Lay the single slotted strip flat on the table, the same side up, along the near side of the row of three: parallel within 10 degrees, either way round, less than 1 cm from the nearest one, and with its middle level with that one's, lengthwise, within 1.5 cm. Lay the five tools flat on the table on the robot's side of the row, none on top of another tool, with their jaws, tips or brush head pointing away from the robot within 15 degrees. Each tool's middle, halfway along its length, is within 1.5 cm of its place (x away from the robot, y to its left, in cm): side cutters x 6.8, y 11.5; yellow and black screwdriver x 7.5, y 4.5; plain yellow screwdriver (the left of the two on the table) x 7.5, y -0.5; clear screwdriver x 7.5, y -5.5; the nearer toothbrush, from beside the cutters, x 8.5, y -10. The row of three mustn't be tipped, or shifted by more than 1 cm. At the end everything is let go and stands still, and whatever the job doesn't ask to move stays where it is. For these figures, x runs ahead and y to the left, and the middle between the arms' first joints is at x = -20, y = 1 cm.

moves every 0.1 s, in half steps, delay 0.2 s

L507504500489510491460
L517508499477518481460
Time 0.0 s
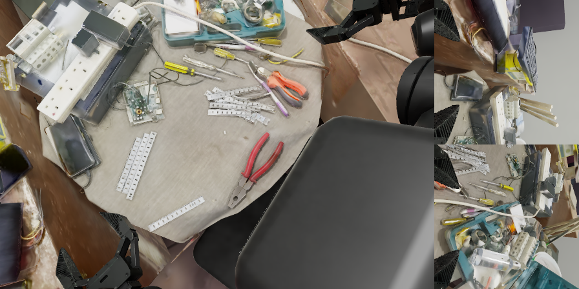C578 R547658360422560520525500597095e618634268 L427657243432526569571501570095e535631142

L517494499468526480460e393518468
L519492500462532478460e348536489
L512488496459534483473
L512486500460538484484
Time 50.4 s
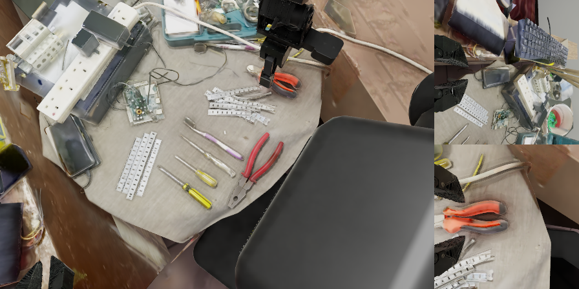C578 R537691336511599493451499413057e585568351 L426637228469564570591500541022e487572112

R504510498
hold
hold
hold
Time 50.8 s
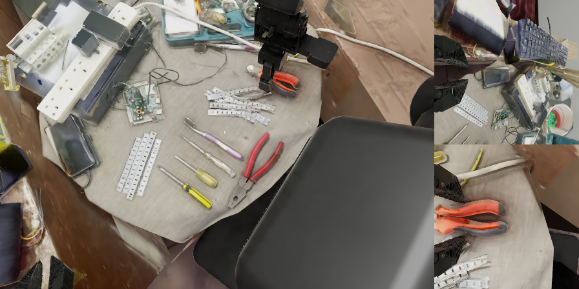C578 R538696336512599493452500412057e581570351 L426637228469564570591500541022e487572112

R497500501500500500460
R499500502500500500460
R500500500500500500460
R500500500500500500460
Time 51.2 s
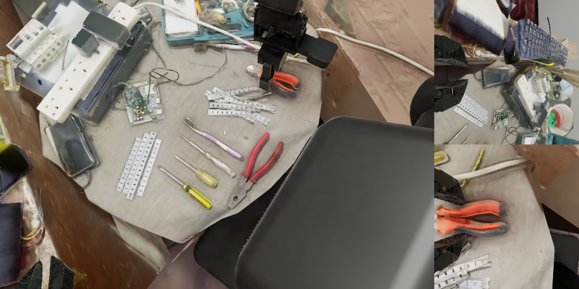C578 R537696336512599493452500412047e581570351 L426637228469564570591500541022e487572112

R500500500500500500460
R500500500500500500460
R500478500
R500456500
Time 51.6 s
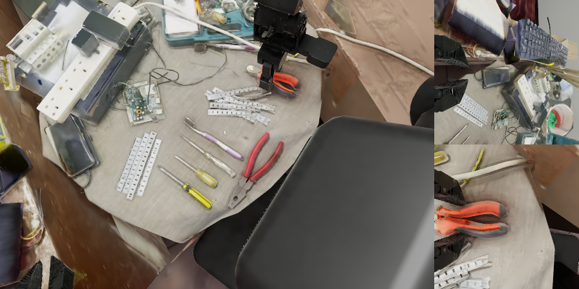C578 R537696336512599493452500412046e581570351 L426637228469564570591500541022e487572112

R496466500
R493486503
hold
hold
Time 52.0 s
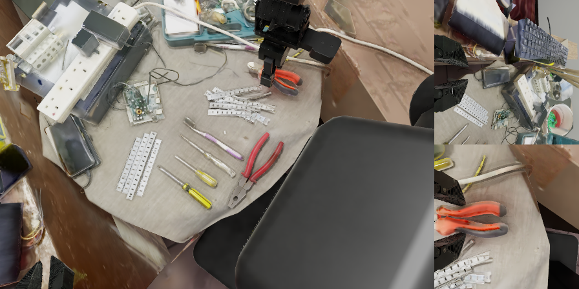C578 R537690336512599493452500412046e584568351 L426637228469564570591500541022e487572112

hold
R491478487
R483456475
R457466449501502503490
R436484426501504503490
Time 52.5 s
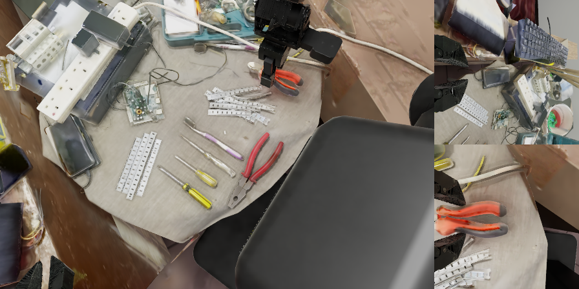C578 R537687334513599493452500412046e583567351 L426637228469564570591500541022e487572112

R434494411
R440500408499500497490e423514506
R440502408e423524501
R439504402498500499490
